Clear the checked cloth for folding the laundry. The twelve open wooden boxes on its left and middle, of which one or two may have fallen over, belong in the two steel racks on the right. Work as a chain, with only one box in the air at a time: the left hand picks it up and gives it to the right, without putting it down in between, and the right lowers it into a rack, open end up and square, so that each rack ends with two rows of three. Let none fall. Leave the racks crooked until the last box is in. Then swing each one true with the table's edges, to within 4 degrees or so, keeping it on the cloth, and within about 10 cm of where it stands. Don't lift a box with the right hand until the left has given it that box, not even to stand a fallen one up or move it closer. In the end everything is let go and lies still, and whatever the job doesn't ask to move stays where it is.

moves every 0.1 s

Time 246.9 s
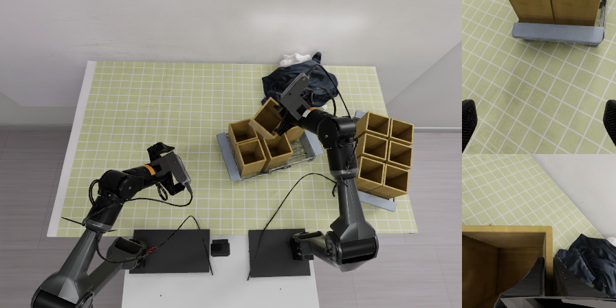C569 R540662346464566565564467569006 L465683309544578544547522414099

R530502495497508501495 L496498499499494496500
R529503495497508501495 L495498500499494496500
R533504494497509501495 L494499500499493496500
R541505493497512501495 L494499499499492495500
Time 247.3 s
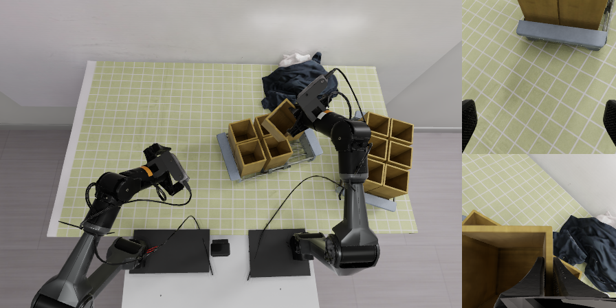C569 R553663345472568567573470561006 L463683308544577546554518418099

R529504495498508501495 L496499499500494496500
R529506495497508501495 L495498500500493496500
R532508494496509501495 L495498500499492495500
R539510493495511501495 L493498500499491495500
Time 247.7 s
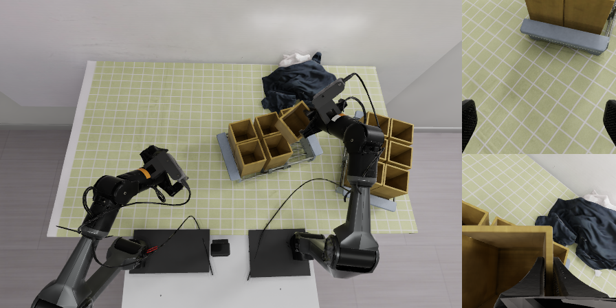C569 R565664343479570568579472554006 L462683308544576548561514422099

R528508494496508501495 L495499500500494496500
R527511494496508502495 L495499500500494496500
R530515493495510503495 L494499501500493496500
R536519492494512503495 L494499500499492495500
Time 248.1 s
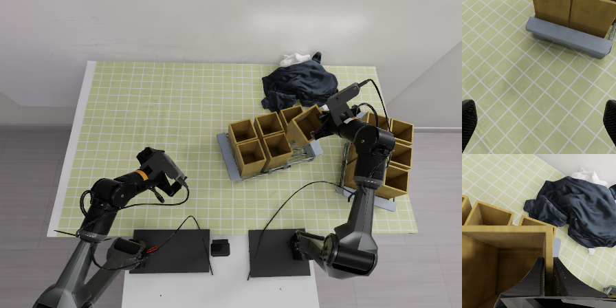C569 R575668342486573567585475546006 L460682307543575549567510426099

R525514494495508503495 L496499500500494496500
R520521495493508504495 L496499501499493496500
R518529497492509506495 L495499501499492495500
R519535497490510507495 L494500501499491495500
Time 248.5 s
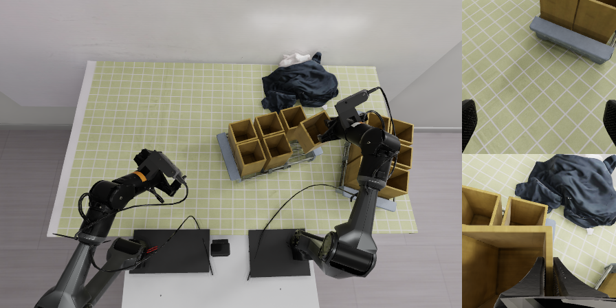C569 R582674340490577563590480540006 L459682306543575551572505431099

R514541503490510509495 L493501501500491495500
R508540508491509509495 L494501502500492495500
R504538510492508509495 L494501502500493496500
R502532510493507508495 L495500502500494497500
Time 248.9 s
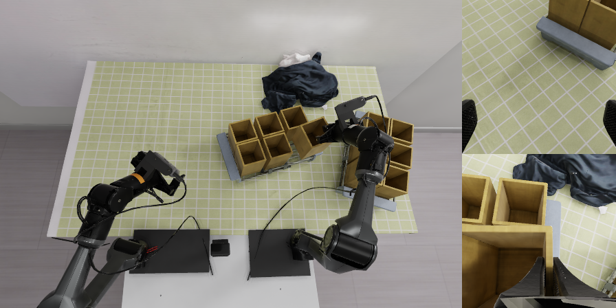C569 R585685340489582556594489534006 L458683306542574553577501437099

R499526508495505506495 L498502503500495497500
R497521507496504505495 L500503505501496498500
R496518506497503504495 L500504506501497499500
R497516505498502504495 L500504505
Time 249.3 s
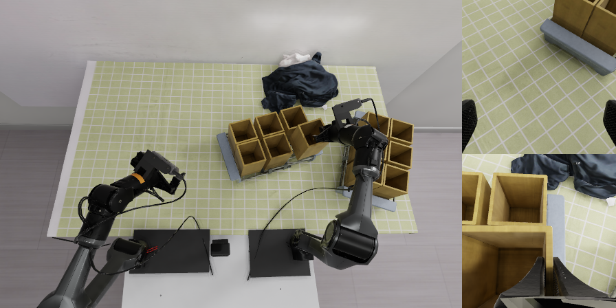C569 R584692342488584553595495530006 L457684307542573555580498441099

R497515504498502503495 L501505505
R497514504498501503495 L501506505
R497513504498501503495 L501506505
R497513504498501503495 L501506505
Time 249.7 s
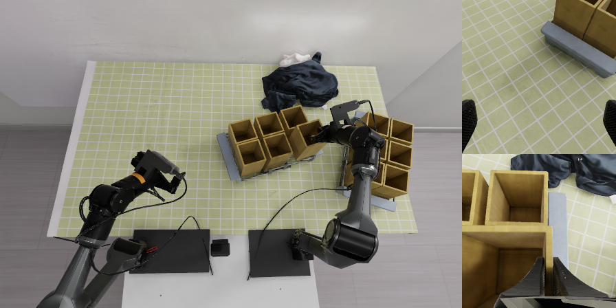C569 R584695343488584552596496529006 L458684308542572556581499441099

R497511503498501503495 L501505504
R497508502498501503495 L500504503
R497506502 L500503502
R498505501 L500503502
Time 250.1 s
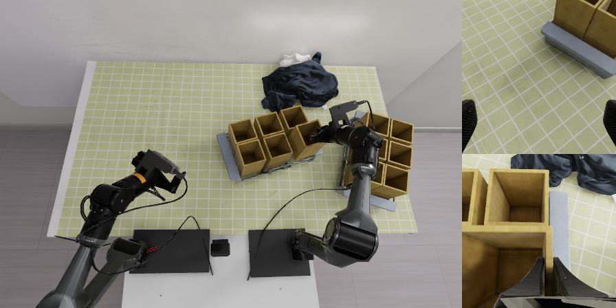C569 R584696343487584552596497529006 L458684308542572556581499441099

R498505501 L500503502
R498505501 L500503502
R498504501 L500502501
R499503500
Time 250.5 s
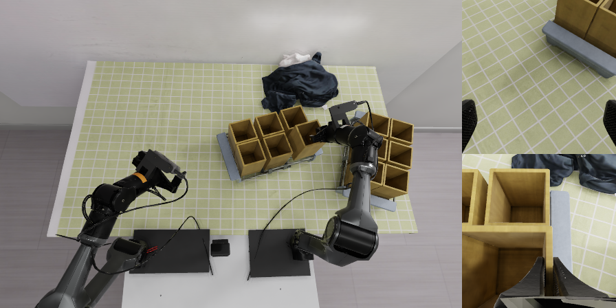C569 R583697344486585551596499528006 L458685308541572556581499441099

hold
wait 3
R499502503
R499503505
R499505507
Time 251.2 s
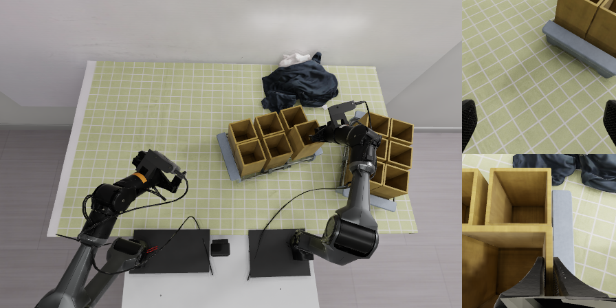C569 R583698344485585550596500528006 L458685308541572556581499441099

R499506507
R500506506
R500507505
R500513503
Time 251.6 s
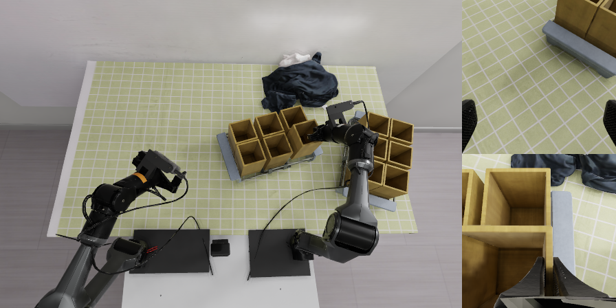C569 R583701346486585551596500527006 L458685308541572556581499441099

R500518502
R500520501
R500519501500499498495
R500515502
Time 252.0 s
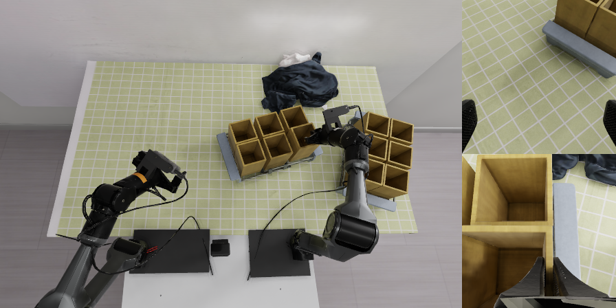C569 R582707346486585550596500527006 L458685308541572556581499441099

R500512502
R501510501
R501509501
R500508501
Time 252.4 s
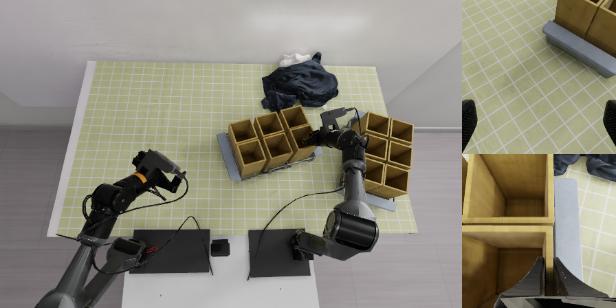C569 R582711346486586550596500527006 L458685308541572556581499441099

R500506501
R500506501
R500506501
R500504501
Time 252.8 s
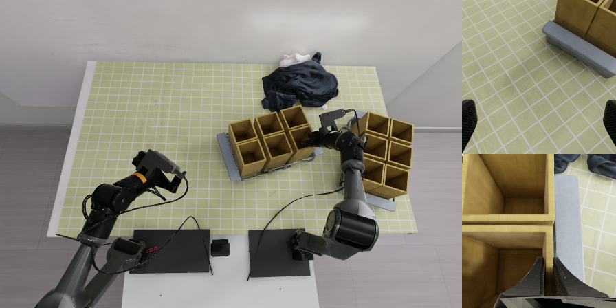C569 R582713346486585550596500527006 L458685308541572556581499441099

R500502500
hold
hold
hold
R500500500500499500525
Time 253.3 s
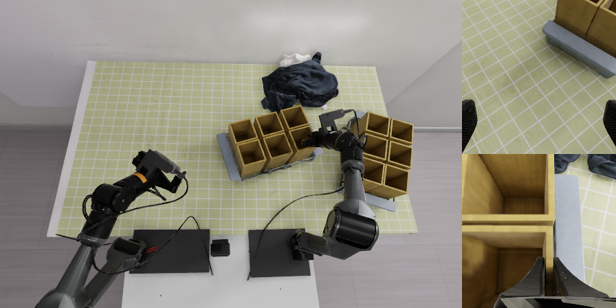C569 R582714346486585550596500527010 L458685308541572556581499441099

R500500500500499500525
R500500500500499500517
hold
hold
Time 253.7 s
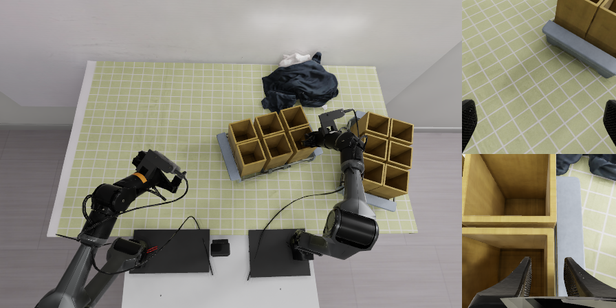C569 R582714346486585551596500528030 L458685308541572556581499441099

hold
hold
R502493495
R503485490
R503474480
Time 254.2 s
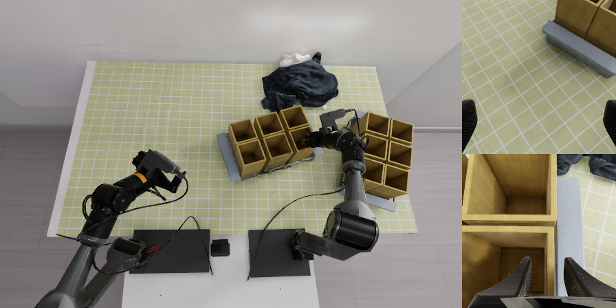C569 R582711345485585551596500528030 L458685308541572556581499441099

R502465473499501499500
R491471468497502499500
R480481466496503500500
R473490466495504501500
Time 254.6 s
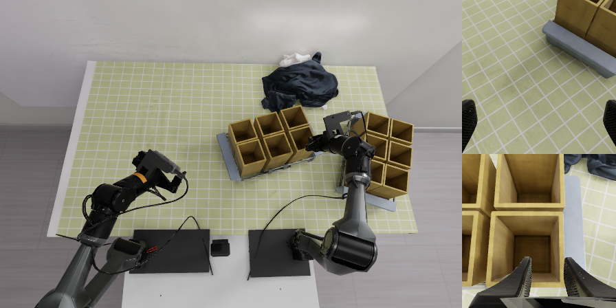C569 R579701336487585551596499527030 L458685308541572556581499441099

R479497475495503501500
R478503476494503501500
R474506474494503501500
R467508470494504502500
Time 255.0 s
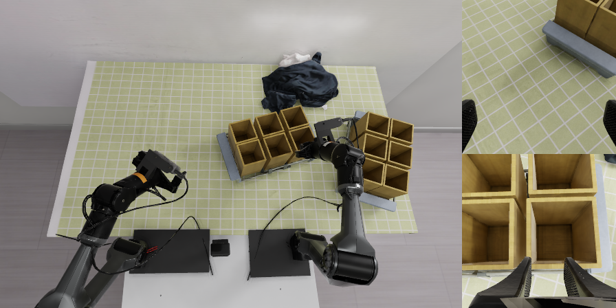C569 R570700329487587547597501525030 L458685308541572556581499441099

R477506477495504501500
R478508477495504501470
R475510476495503501470
R469511472494503502486
